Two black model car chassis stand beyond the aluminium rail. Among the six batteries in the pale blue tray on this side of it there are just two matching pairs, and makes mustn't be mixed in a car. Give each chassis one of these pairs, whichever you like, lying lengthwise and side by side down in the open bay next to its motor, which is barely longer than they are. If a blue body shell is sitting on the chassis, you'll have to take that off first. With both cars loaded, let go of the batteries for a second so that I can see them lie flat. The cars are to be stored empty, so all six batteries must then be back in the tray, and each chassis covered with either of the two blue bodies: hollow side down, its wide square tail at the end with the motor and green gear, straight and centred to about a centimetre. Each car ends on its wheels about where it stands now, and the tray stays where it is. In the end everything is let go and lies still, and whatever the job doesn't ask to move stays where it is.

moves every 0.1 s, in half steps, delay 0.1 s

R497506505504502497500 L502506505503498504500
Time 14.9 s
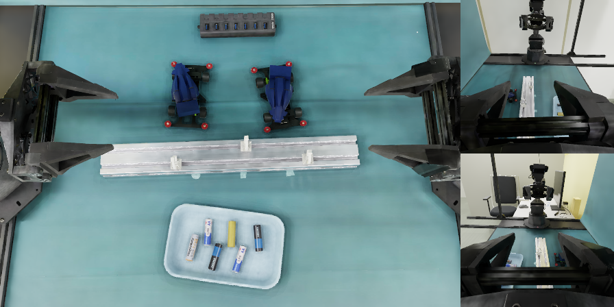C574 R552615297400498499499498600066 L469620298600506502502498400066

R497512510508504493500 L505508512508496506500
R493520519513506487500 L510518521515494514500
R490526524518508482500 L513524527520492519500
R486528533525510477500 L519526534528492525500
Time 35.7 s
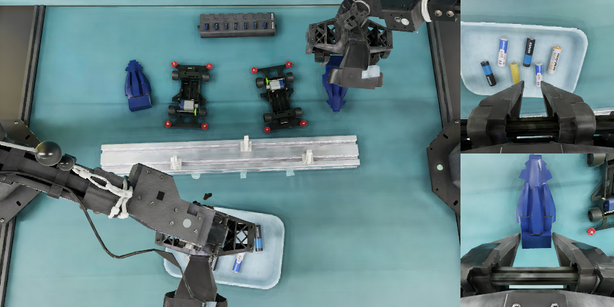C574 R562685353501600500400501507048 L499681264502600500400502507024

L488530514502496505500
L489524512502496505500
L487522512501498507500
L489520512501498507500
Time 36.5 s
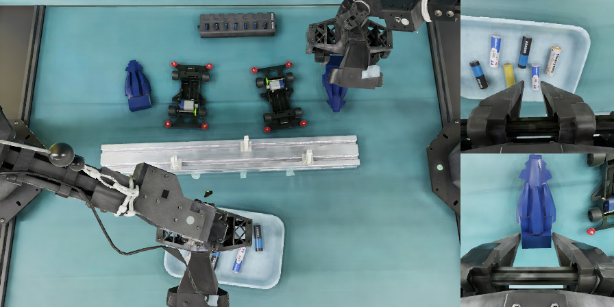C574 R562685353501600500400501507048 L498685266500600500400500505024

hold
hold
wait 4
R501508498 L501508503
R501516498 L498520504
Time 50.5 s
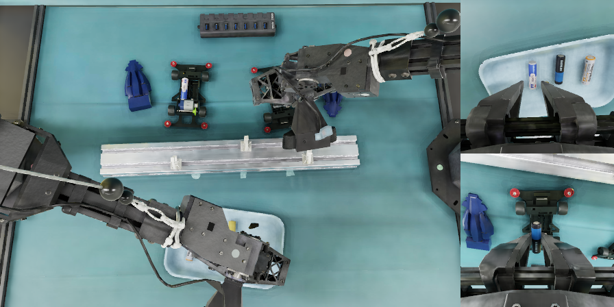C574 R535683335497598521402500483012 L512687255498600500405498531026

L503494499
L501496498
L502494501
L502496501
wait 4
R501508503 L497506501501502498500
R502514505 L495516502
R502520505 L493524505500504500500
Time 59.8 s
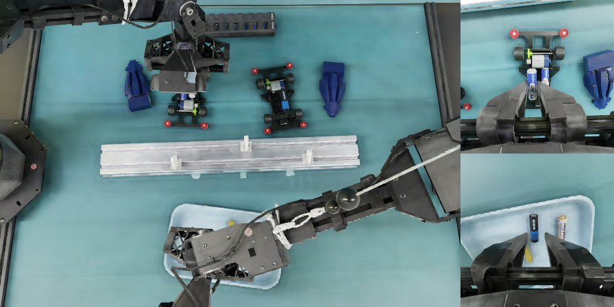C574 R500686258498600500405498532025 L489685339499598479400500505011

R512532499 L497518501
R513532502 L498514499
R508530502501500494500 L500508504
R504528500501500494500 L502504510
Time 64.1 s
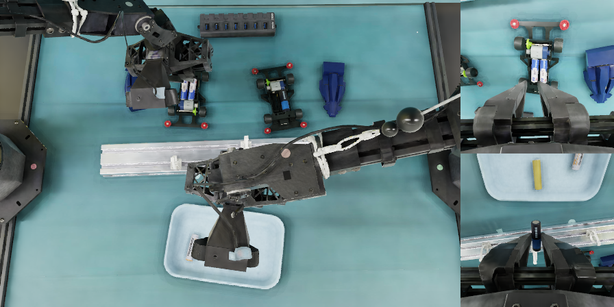C574 R512667287502600509401501511013 L486680340521598498402522505015

R560476649511478501490 L497498492
R561484650511480501490 L497498492
R563500646511480501490 L500498496
R562516643511480501490
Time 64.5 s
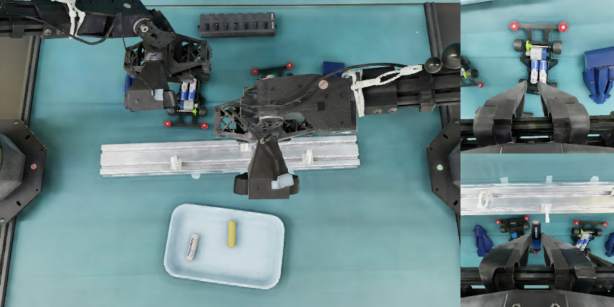C574 R521664312500599515400500497013 L486679339522598498403522505015

R551550613509484500490
R539576587507488499490
R525584548504490500490
R518588527504492497490
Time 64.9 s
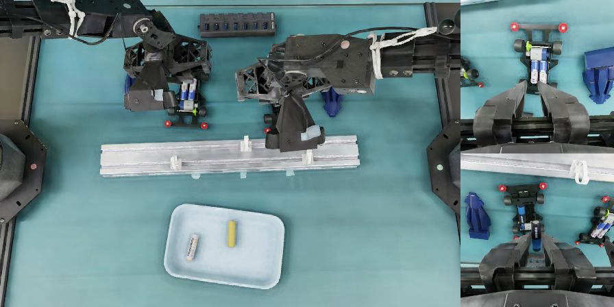C574 R528671331496598520401499487013 L486679339522598498403522505015

R513574513502494496490
R513560509500496496490
R513538506
R514524507
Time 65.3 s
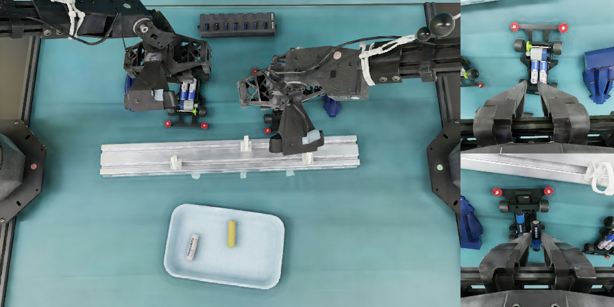C574 R529681332494598521401498484013 L486679339522598498403522505015

R514518507
R514518507499502493490
R513516506
R512514508
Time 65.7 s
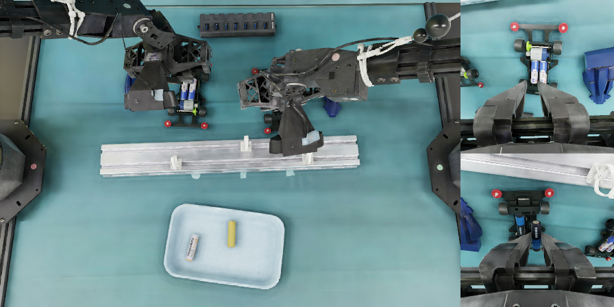C574 R529682332495598521401498484013 L486679339522598498403522505015

R510508507
R507504504
R505504498
hold
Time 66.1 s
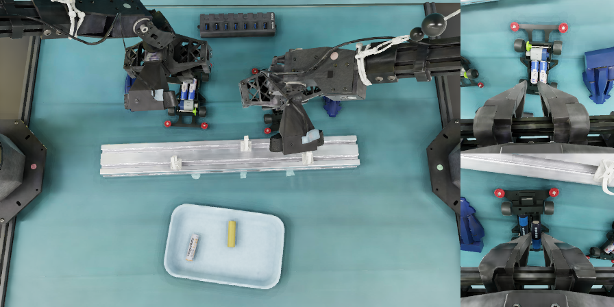C574 R530683333497598521401500485013 L486679339522598498403522505015

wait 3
R501510503
R501520507
R500522509501498503490
R501522507
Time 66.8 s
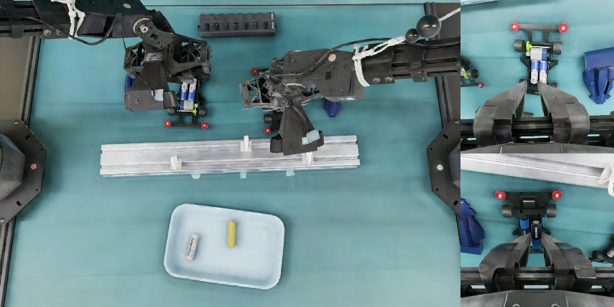C574 R531685334498598521401501484013 L486679339522598498403522505015

R498516504
R499510502
R498506495
R496504489
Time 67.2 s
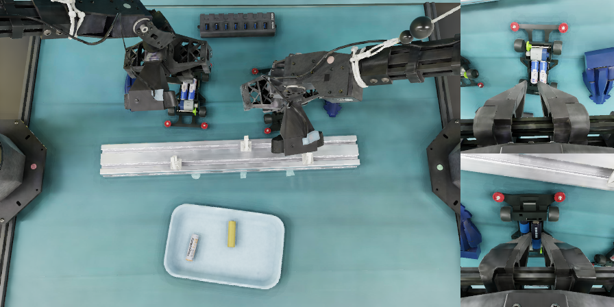C574 R531688334497598521401500483013 L486679339522598498403522505015

R498502490
R497500492
R496498494
R496498494
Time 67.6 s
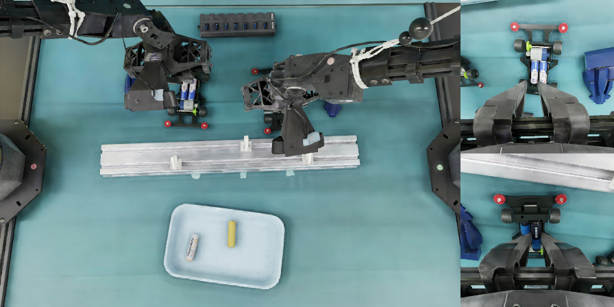C574 R531688334497598521401501483013 L486679339522598498403522505015

R495498493
R496498494
R495498493
hold
hold
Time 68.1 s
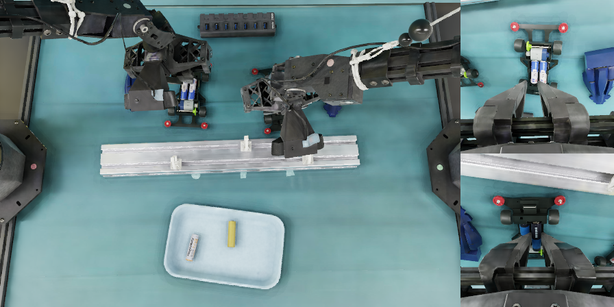C574 R531688333497598521401500483013 L486679339522598498403522505015

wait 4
R497500501
R499504502
R501504503500500500514
R502504501
hold
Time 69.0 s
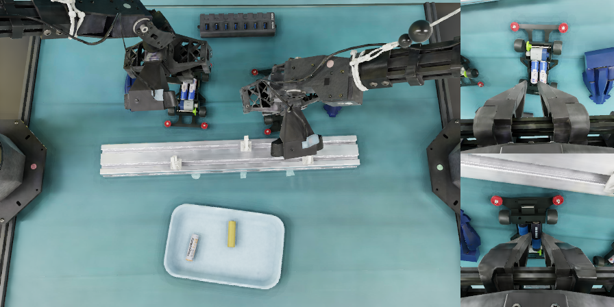C574 R530688333496598521401500483019 L486679339522598498403522505015

R504504502499500497492
R502502501499500497490
R504504502501500498494
hold
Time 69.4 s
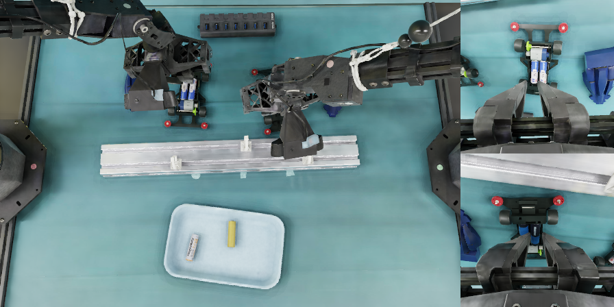C574 R530689333496598521401500483017 L486679339522598498403522505015

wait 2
R496492503
R491482504
R487462504
R484446505
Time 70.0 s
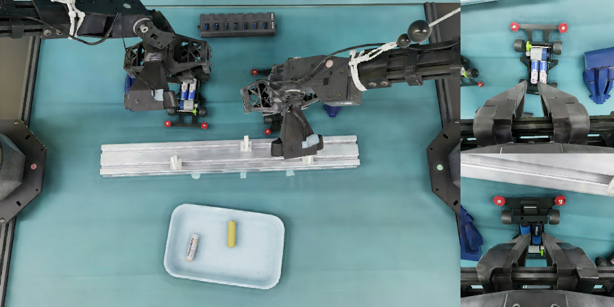C574 R531688333498598521401502484016 L486679339522598498403522505015

R491446504487498512500
R498450504474498521500
R503460508470500525500
R511468510469504522500
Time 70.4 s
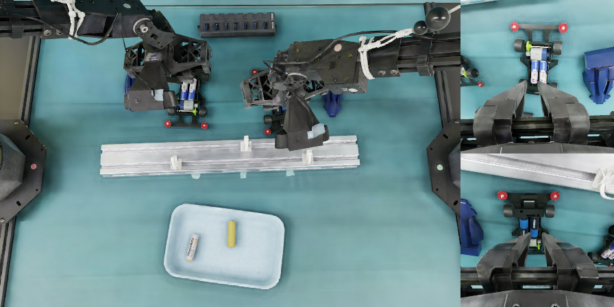C574 R531682332494599511402496481016 L486679339522598498403522505015

R509480504478504516500
R507486504486504511500
R504490502492502507500
R501490503497502505500
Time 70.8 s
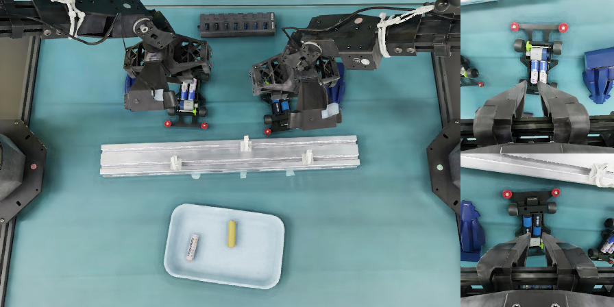C574 R533681333487599499402487483016 L486679339522598498403522505015

R500486504
R499488506
R500488504
R499488506
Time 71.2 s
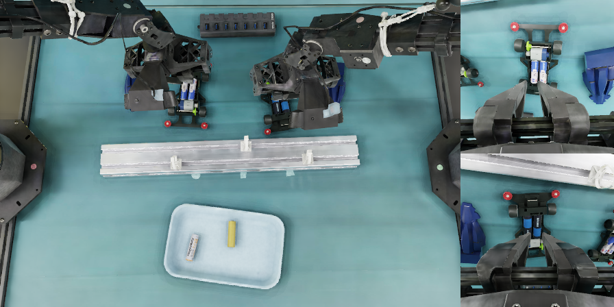C574 R533681333486599498402486483016 L486679339522598498403522505015

R500490504
R501494503
hold
hold
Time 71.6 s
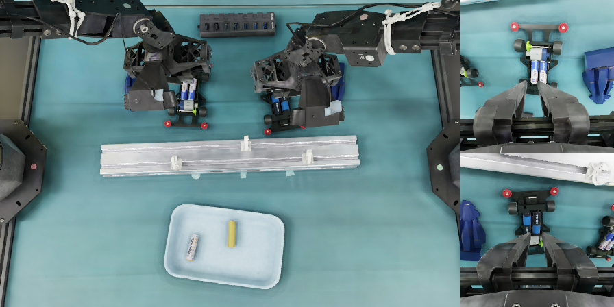C574 R533679333485599498402485484016 L486679339522598498403522505015

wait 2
R497508501 L503510499
R496516500 L504518500
R494534499 L505534498
R494550499499496497500 L504546497
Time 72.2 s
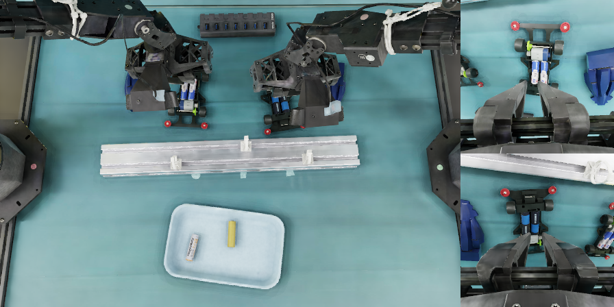C574 R532680334484599499403484484016 L486681339522597498403522504015

R496552498 L502544496
R499544497 L496540496
R502530496 L496524496
R502520496 L492518494
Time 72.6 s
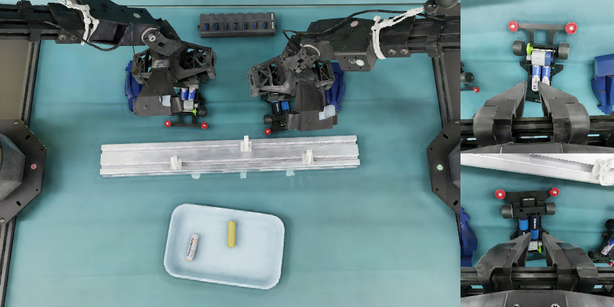C574 R531685334484599499403484483016 L488686340523597499403523504015

R504516497 L492510494
R504514497 L491510496
R504514497 L492510494
R504514497 L492510494
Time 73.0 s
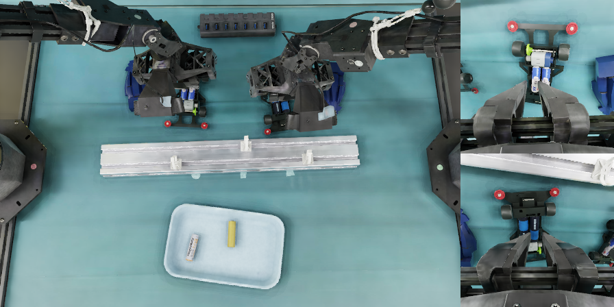C574 R531686334484599499403484483016 L488687340523597499403523504015

R504510497 L494506495
R501506498 L496504498
R501504498
hold
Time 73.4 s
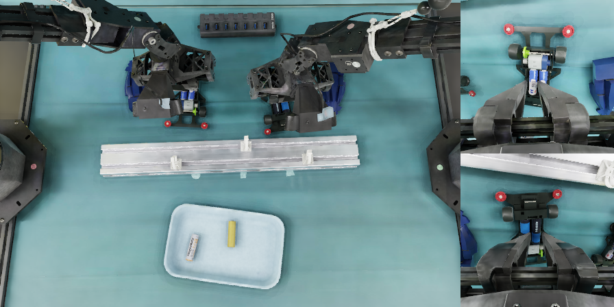C574 R531687334485599498403485483016 L487688339522598498403522505015

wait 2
R500502496 L500500500500502500500
R498502495 L501500503
R496506496 L501506503
R497510496 L503510504
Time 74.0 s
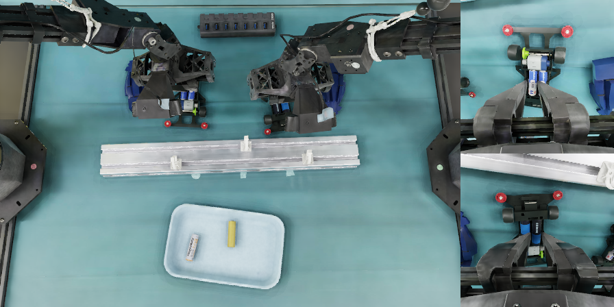C574 R531688334485599498403485483016 L487688339522598498403522506015

R496512498 L504512504
R498514499 L505512503
R496510498 L505508503
R497508496 L504508502
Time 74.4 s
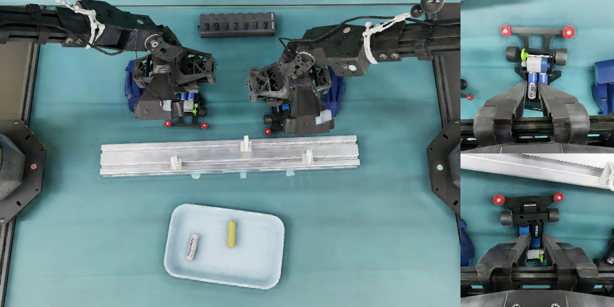C574 R531690333485599498403485483016 L487690339522598498403522505015

R501506498 L501504503
hold
hold
R503504499
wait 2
R501502498498502499483 L499504502502500501485
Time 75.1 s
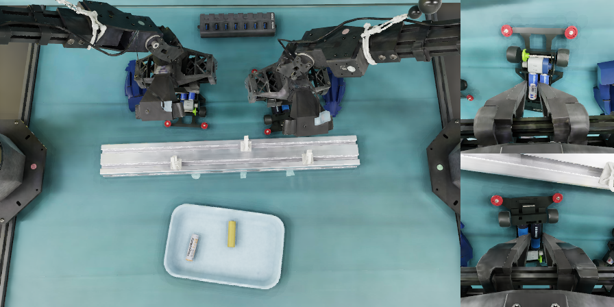C574 R530690333485599498403485483016 L488691339523597498403523505015

R500502500500500500483 L499502502502500501485
R503502499500500500487 L502498501500500500489
R503502499498500499487 L500500500500500500489
R502500501500500500487 L501500503500500500489
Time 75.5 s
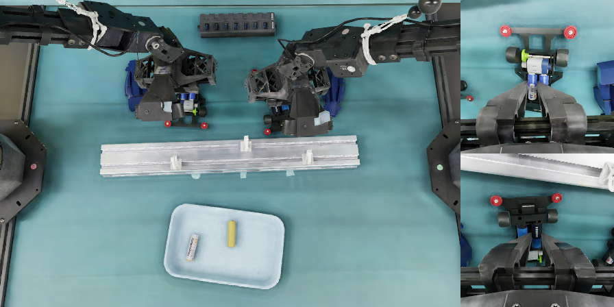C574 R530690333484599498403484483013 L488691339522597498403522506012

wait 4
R496490503 L505490503
R491480504 L511480505
R492464503 L511462505
R486446506 L515444505
R480422508 L513424506
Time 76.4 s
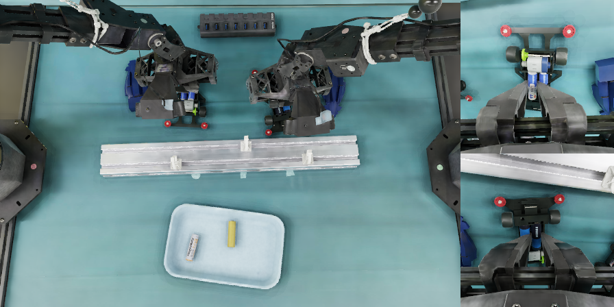C574 R532690332488599497402488482013 L487690339519598497402520507012

R477402511504502509490 L515406505504500493490
R478392504504504509490 L513398497504500493490
R477388497504506506490 L509394487503500495490
R475392461504506504490 L504404448504502497490
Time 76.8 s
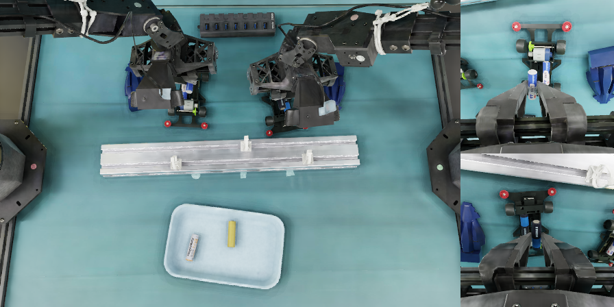C574 R532679333489599496402489484013 L487679339519598497402519506012

R470396427504508504490 L500414411504502500490
R467420383504508504490 L495438372503506504490
R466440362505510503490 L483462351501508507490
R467458351504512502490 L477478345503508508490
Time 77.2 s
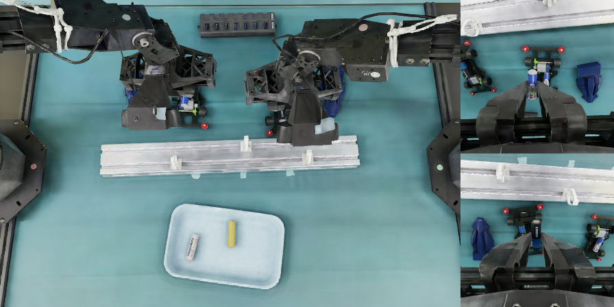C574 R530668319493600498401493492013 L487668324515599498401515506012

R467466347504512502490 L475484344503506508490
R469476348504514502490 L474490346503506508490
R469486348502514501490 L473492345502506510490
R471500349501512498490 L474496348502508510490
